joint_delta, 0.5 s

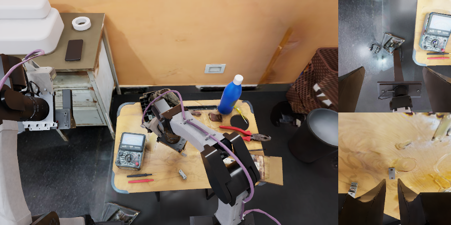R joints 29 108 74 -54 1 -27, 282 -94 35, 3 0 -100, 83 -56 2, 17. L joints 10 87 111 -88 6 9, 278 267 304, 46 -3 -89, -1 -100 3, 87. Camera -7 -30 847, 49 -3 -87, -5 -100 1

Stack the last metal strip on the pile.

R498510481517503487499
